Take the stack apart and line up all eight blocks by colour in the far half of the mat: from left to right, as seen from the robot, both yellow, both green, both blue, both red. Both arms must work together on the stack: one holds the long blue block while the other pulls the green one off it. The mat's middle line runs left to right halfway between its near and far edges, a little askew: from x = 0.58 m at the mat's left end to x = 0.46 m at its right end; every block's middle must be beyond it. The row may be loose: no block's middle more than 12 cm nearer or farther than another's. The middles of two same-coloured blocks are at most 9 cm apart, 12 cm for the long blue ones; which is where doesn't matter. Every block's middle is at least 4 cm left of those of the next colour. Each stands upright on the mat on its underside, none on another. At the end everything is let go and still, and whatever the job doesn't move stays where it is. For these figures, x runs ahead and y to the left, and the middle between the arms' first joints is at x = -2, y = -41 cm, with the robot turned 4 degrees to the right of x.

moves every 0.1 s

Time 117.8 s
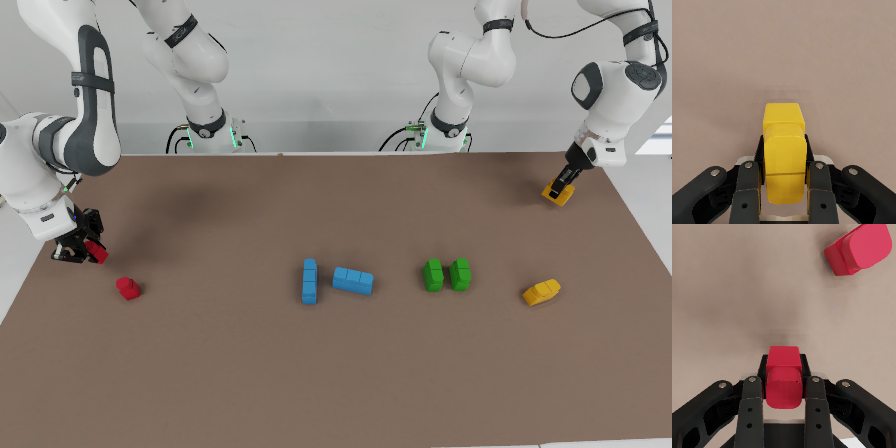C554 R362685362500600499484499401031e387563464 L656685415501600499426500432031e640570523

R525455494501497501490 L494463466502480502490
R534470491501496500490 L491478460502479502490
R538482489502497500490 L490488456503479501490
R539491487502498499490 L491496452505479499490e466474428
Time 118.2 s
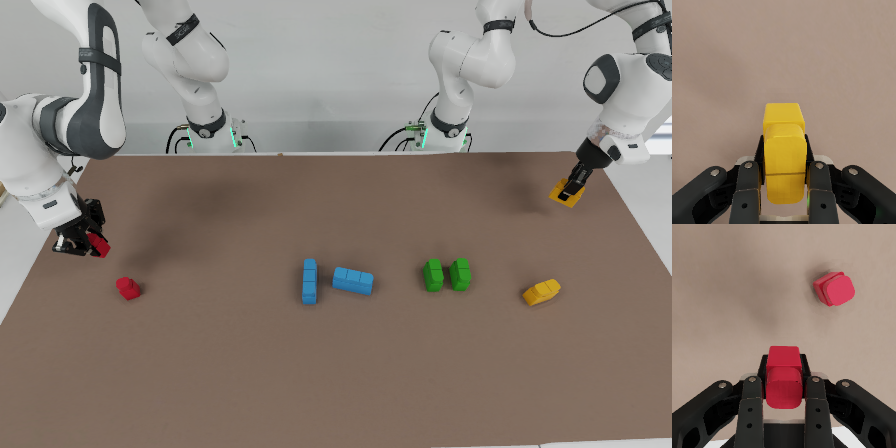C554 R370675359500600498489498401031e391561468 L653677405497600496442495419031e639569518

R539495486502499500490 L494499448505479498490e456472420
R538497485502499500490 L498500445505479496490
R537499484502499500490 L501499443504479494490
R537500483503498500490 L501497442503479493490
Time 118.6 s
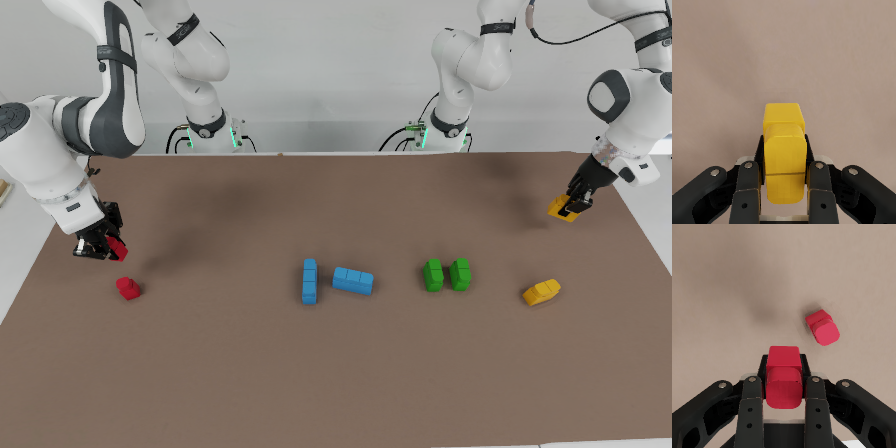C554 R382674356500600498493498400031e393562467 L648679393493600499460496408031e632564501

R536501482503498500490 L502494447502482492490
R525501485 L504491454501485491490e455494447
R524501485 L502485452500485492490
R526501484502499501490 L497482447498482495490
